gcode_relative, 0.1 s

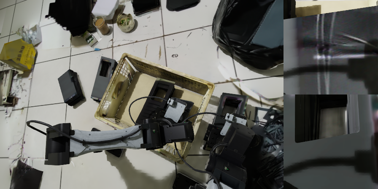R 259 -232 79, 48 3 -88, 5 -100 0, 81. L 243 -43 69, 50 0 -87, -3 -100 -2, 97. Camera 198 -131 756, 11 36 -93, 39 -87 -29

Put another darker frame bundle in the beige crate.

T1 G91 G1 X2.5 Y0.9 Z3.1 A-0.1 B-0.2 C0.5 S39.6
T2 G91 G1 X0.9 Y-1.1 Z3.3 A-0.3 B-0.6 C0.0 S98.0
